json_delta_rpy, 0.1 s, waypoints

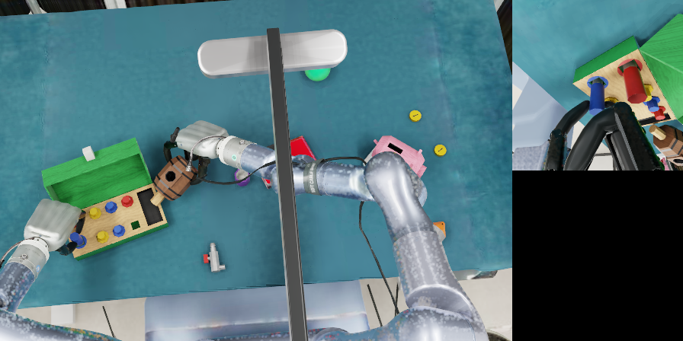R 426 139 73, -43 52 -74, 76 65 1, 62, tips -13 86 129, -24 137 147, -25 78 85, -39 80 71, -56 81 63. L 305 365 61, -17 -44 -88, 94 -34 -2, 17, tips 29 95 117, 53 114 139, 40 78 77, 54 79 64, 69 81 54. Camera -60 29 1331, 35 -3 -94, -9 -100 0

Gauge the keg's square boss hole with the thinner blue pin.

{"right": {"position": {"x": 0.4, "y": -0.3, "z": -0.1}, "rotation": {"roll": -0.1, "pitch": -0.1, "yaw": 0.1}, "grip": 0.16, "thumb": {"thumb_x": -0.1, "thumb_y": -0.4, "thumb_z": 0.5}, "index": {"index_x": 0.0, "index_y": -0.5, "index_z": 0.0}, "middle": {"middle_x": 0.0, "middle_y": 0.0, "middle_z": -0.1}}, "left": {"position": {"x": -0.3, "y": -0.6, "z": -0.7}, "rotation": {"roll": 0.3, "pitch": 0.5, "yaw": 0.2}, "grip": 0.31, "thumb": {"thumb_x": 0.1, "thumb_y": -0.2, "thumb_z": 0.3}, "index": {"index_x": -0.1, "index_y": -0.5, "index_z": -0.2}, "middle": {"middle_x": -0.1, "middle_y": 0.0, "middle_z": -0.1}}}
